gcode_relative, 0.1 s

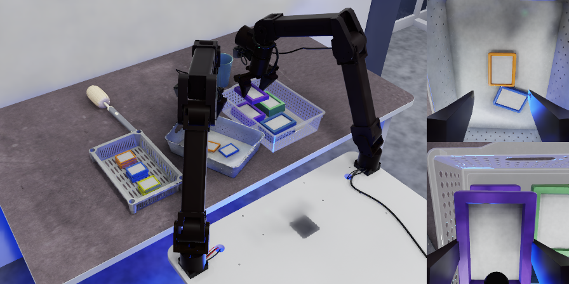R 389 -178 100, 13 9 -99, 0 -100 -10, 66. L 336 28 94, -4 0 -100, 43 -90 -2, 56. Camera -592 658 955, 63 -44 -64, -57 -82 0

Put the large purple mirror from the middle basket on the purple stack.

T1 G91 G1 X1.3 Y1.5 Z-13.8 A-0.3 B0.1 C0.3 S60.3
T2 G91 G1 X-0.2 Y-0.1 Z-12.9 A-0.9 B1.3 C-0.3 S55.6
